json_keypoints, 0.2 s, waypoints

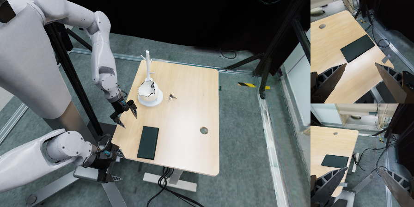R 364 -195 228, 59 9 -80, 15 -99 -1, 78. L 308 71 125, 46 -25 -85, -52 -86 -3, 78. Camera 535 -394 953, -11 59 -80, 98 20 0
{"right": {"points": [293.7, -206.4, 324.4, 357.0, -146.7, 228.3, 371.3, -244.0, 227.6]}, "left": {"points": [252.3, 101.2, 226.9, 282.3, 28.8, 123.6, 333.0, 113.1, 126.0]}}

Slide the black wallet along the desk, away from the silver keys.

{"left": {"points": [338.9, 85.1, 195.4, 381.5, 23.7, 89.3, 414.8, 116.1, 94.9]}}
